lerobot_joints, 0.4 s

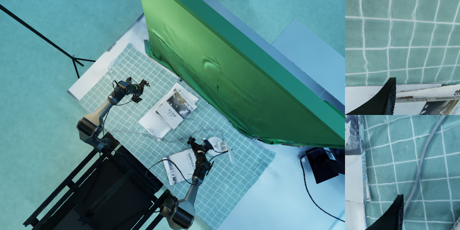R joints 14 109 -77 23 43 5, 419 -155 85, 26 32 -91, -10 -93 -35, 91. L joints 7 107 -87 -11 55 -85, 441 325 112, 29 -12 -95, 95 15 28, 100. Camera 385 22 1096, 7 6 -100, 67 -74 0
{"right_j1.pos": 13.7, "right_j2.pos": 109.2, "right_j3.pos": -76.6, "right_j4.pos": 22.8, "right_j5.pos": 42.9, "right_j6.pos": 4.8, "right_grip.pos": 91, "left_j1.pos": 6.9, "left_j2.pos": 107.3, "left_j3.pos": -86.8, "left_j4.pos": -11.4, "left_j5.pos": 54.6, "left_j6.pos": -84.7, "left_grip.pos": 100}

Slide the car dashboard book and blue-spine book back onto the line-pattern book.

{"right_j1.pos": 18.5, "right_j2.pos": 118.1, "right_j3.pos": -89.7, "right_j4.pos": 17.4, "right_j5.pos": 40.0, "right_j6.pos": 11.2, "right_grip.pos": 94, "left_j1.pos": 7.8, "left_j2.pos": 106.0, "left_j3.pos": -86.9, "left_j4.pos": -10.7, "left_j5.pos": 54.1, "left_j6.pos": -85.3, "left_grip.pos": 100}
